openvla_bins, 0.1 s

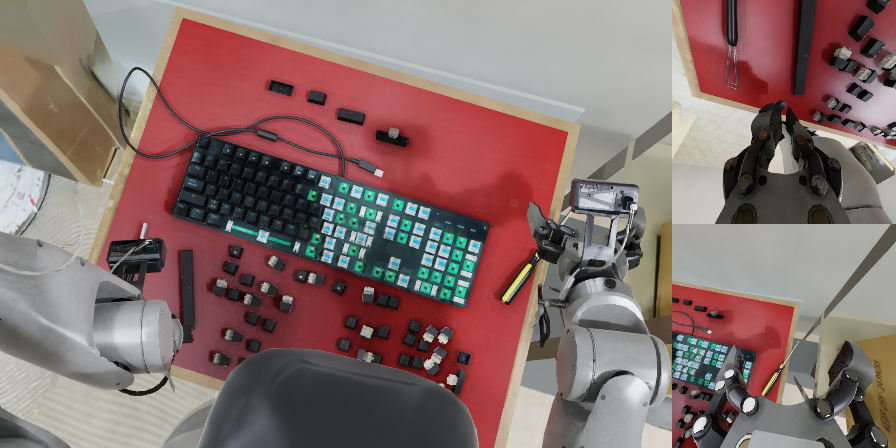R 304 -19 1085, 7 -70 71, 100 9 -1, 121. L -224 146 1161, 0 10 99, 100 -7 0, 0. Camera 1218, 0 -17 -99

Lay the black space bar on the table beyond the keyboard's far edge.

128 128 128 128 128 128 255 129 124 129 130 127 128 28
